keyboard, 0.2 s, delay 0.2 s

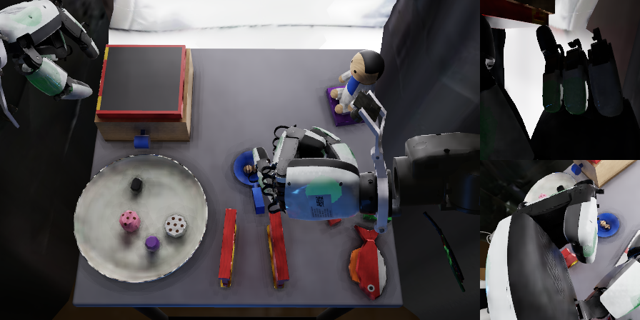R 70 588 292, -21 88 43, 93 5 35, 62, tips 34 112 77, 37 25 84, 11 74 12, 24 73 -4, 37 72 -19. L -232 603 423, 90 43 -1, 1 0 100, 53, tips 49 -112 61, 49 -34 66, 29 -76 1, 46 -71 -7, 57 -73 -27. Camera 702, 0 91 41, 100 0 0

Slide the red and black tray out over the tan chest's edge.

R> a7 f1 w9 i6 q4 l3 x11 thumb 0 -3 0 index 0 2 0 L> x3 thumb 0 1 0
